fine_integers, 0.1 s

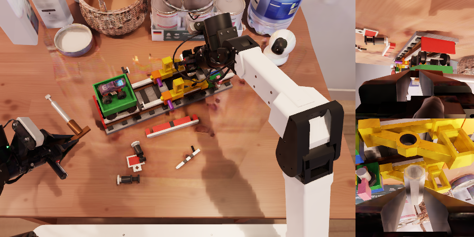R 516 -42 112, 43 46 -78, -44 86 26, 23. L 269 243 109, 60 -61 -52, 71 71 -1, 13. Camera 3 -4 784, 45 -2 -90, 2 -100 3
51609,-4236,11202,-4859,24895,5240,2283,26877,24289,10882,8145,19916,-4750,1253

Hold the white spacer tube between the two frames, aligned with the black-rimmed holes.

51387,-4345,10613,-4869,24912,5236,906,26854,24290,10859,8150,19912,-4761,0
